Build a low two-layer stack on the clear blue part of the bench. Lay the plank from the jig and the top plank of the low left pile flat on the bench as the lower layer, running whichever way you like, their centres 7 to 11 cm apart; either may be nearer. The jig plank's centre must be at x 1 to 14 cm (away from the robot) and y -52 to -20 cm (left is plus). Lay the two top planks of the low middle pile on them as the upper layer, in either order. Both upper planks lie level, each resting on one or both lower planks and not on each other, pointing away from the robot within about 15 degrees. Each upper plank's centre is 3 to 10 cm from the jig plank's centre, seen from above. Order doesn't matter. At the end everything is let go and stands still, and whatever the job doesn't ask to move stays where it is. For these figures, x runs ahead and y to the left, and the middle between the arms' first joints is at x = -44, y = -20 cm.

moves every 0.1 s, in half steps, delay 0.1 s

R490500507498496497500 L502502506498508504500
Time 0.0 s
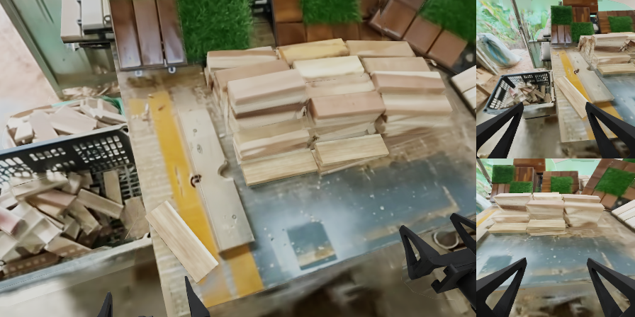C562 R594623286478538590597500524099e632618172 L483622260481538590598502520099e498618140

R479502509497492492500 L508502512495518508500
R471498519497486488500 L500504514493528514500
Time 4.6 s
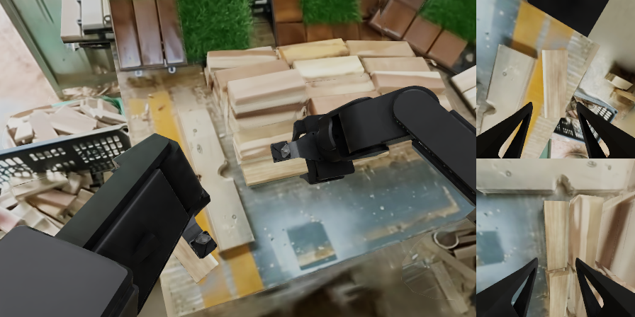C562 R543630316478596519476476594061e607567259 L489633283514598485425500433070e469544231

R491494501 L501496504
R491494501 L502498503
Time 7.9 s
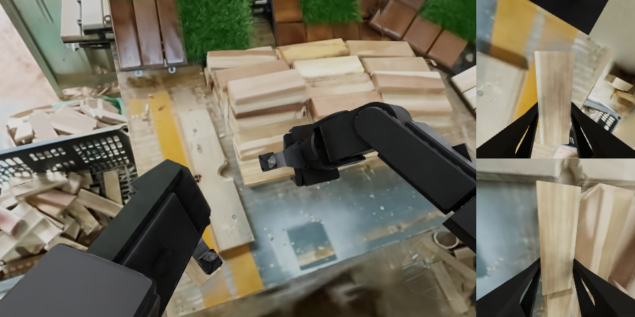C562 R539636317480596521473474593049e599564259 L491642279512598483425498434047e471549230

R507470474 L519446504
R515490483 L517468501
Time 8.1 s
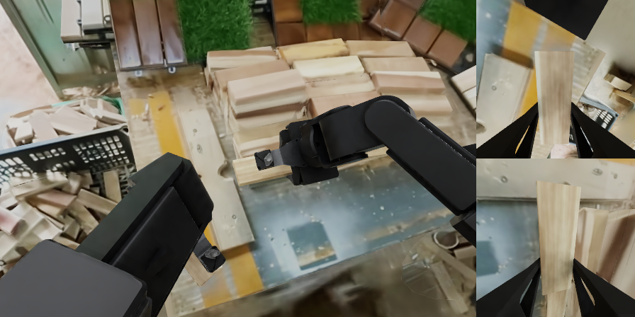C562 R539632314480596521473474593049e603567258 L493637279512598484425498434047e469547230

R505498492 L508484502
R502502496 L498490504
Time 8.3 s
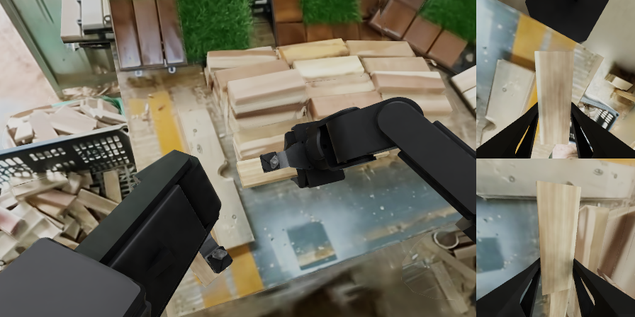C562 R540632314479595521473474593049e605568258 L494636279513598484424499435047e469546230

R504504495 L496492505
R504504495 L496492505
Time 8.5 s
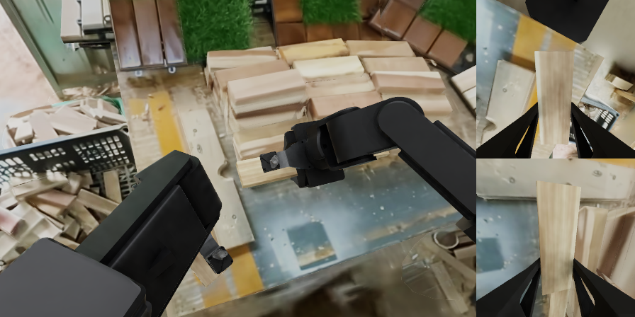C562 R539632314479595521473473592049e605568258 L494636279513598483424499435047e469546230

R504506495 L496492505
R507508496 L498492504
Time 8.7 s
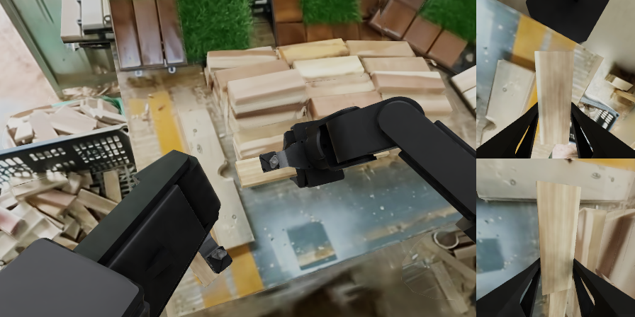C562 R539632314478595521473474592049e605569258 L494636280513598484425500434047e468546230

R508508497 L499496503
R506502501
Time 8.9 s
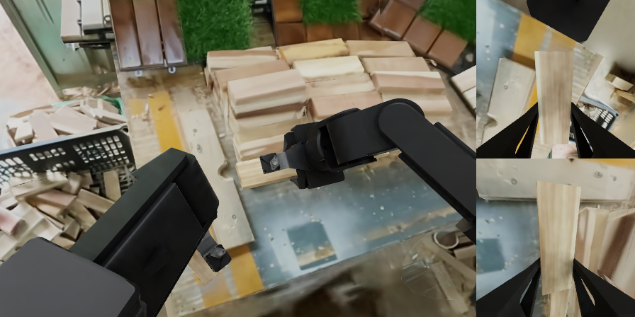C562 R540632313478595520473474593049e605569258 L494635280513598484425500434047e468546230

hold
hold
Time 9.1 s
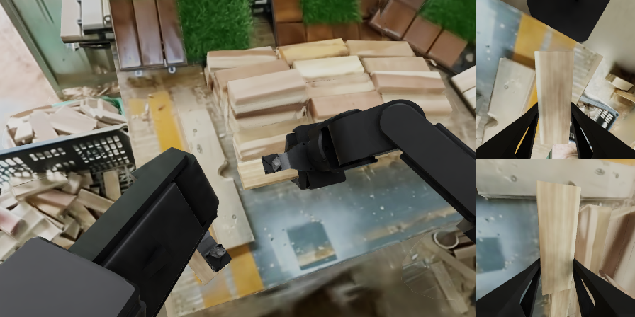C562 R540633313478595520473474593049e606569258 L494635280513598484425500434047e468546230

hold
R512500492500502500490 L506500498500492500490
R525500484 L509500496500486500490
R544510469500502500490 L514502496499482498490
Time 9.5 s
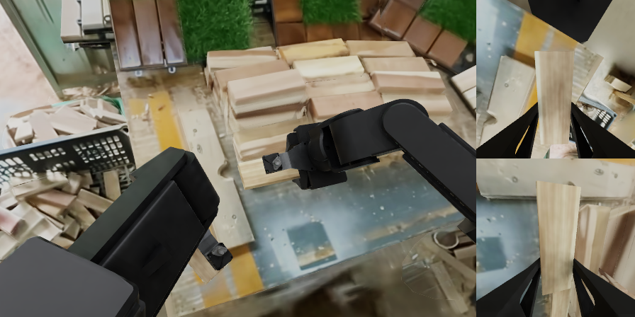C562 R543632311479596520474474593049e610573256 L494634281514598486430500429047e468546230

R558518457500504500490 L515506490497476499490
R546514461 L512512490497480499490
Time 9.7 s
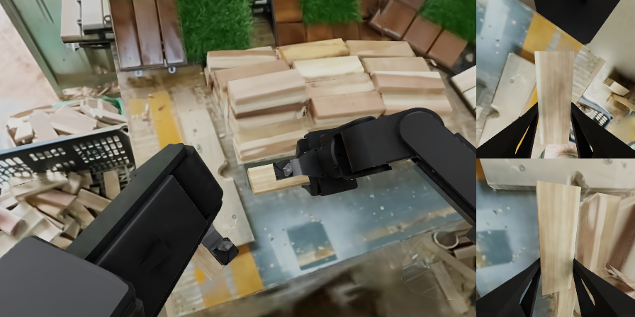C562 R550634307480596520476475594049e617578252 L495634280514598487436499423047e467547229

R531530470 L515512490498478497490
R520542480504500502490 L515508490499470498490
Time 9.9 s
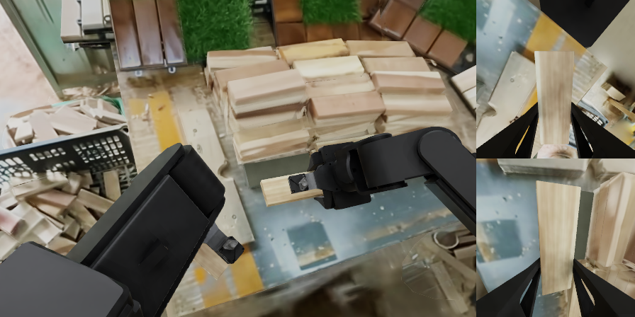C562 R552637305477595520477474594049e620581250 L496634280515598489444499417047e467550228

R516546487 L519508492499468496490
R514546489 L521508491498468494490
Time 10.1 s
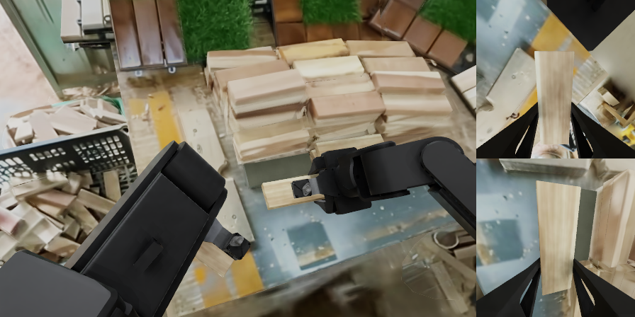C562 R553640304477595521477474594049e621583249 L497634279516598491451500413047e466553226

R506526498 L518508491499466496490
R504514502 L522508493499466496490
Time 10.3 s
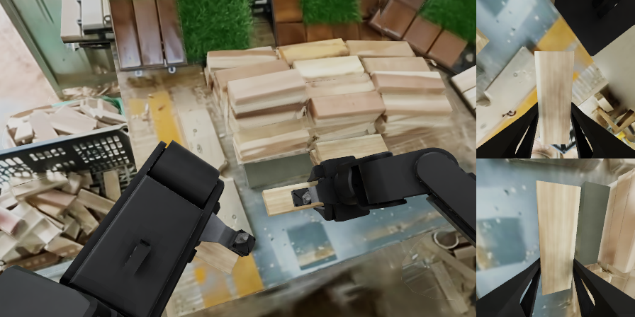C562 R553642304477595521477473594049e622583248 L496634279516599493463500407047e465559223

R504510502 L528510491497468492490e503564472
R504508502 L542508494499468491490e505544478
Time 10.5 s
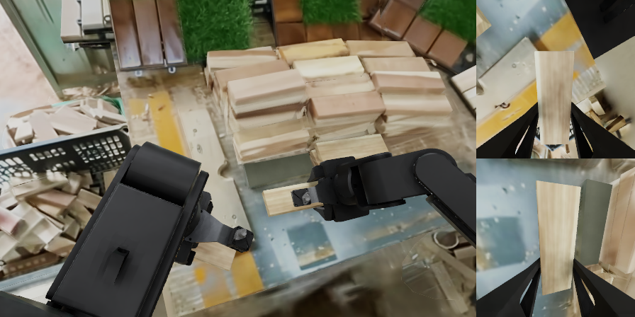C562 R553642304477595521477474594049e622583248 L498634277520598495474500404047e464565220

R503506501499500496521 L518510498498466501490
R503504501499500496521 L502512496497464499490
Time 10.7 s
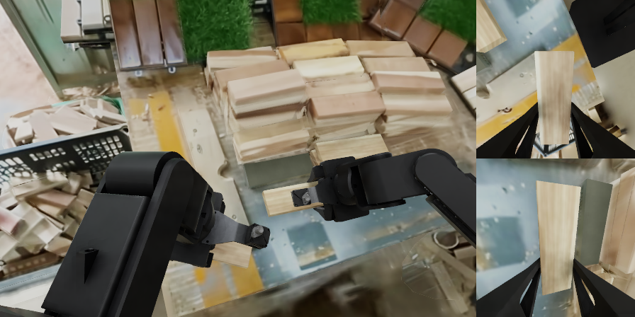C562 R553643304478595521477474594052e622583248 L500632279517599500484502401047e464570217

R499494503501500497516 L517524482493464493490
R499486506 L526524485495468496490e492522477
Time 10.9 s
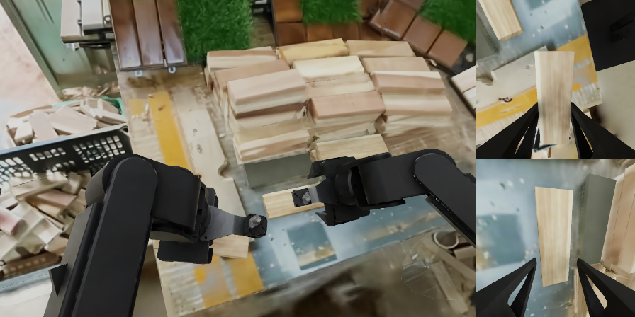C562 R554643304479595521477474594067e622583248 L500633278520598501499501400047e465575214

R494472506 L523518488497470499490e479500483
R491460508 L502510484498474508490
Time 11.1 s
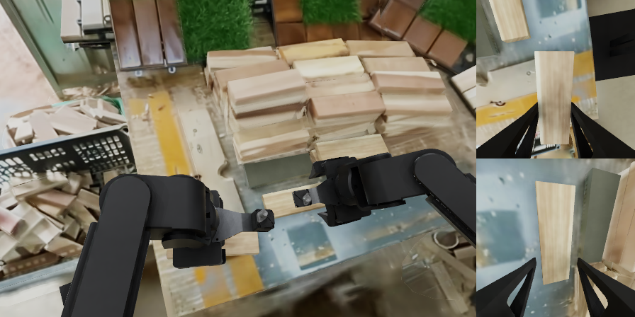C562 R556643303482596520476476594067e622583249 L504634278521598503514500401047e463577212

R500436522 L501504487499478503490
R506416532501500504500 L517512482497486499490
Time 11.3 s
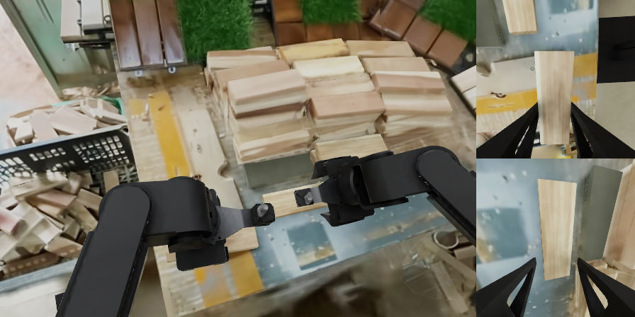C562 R556640303482597519476477594067e622582249 L503633278520598505521501402047e462577210

R501434531503500505500 L516512485499494498490
R523450540504502502500 L529504493e499496503
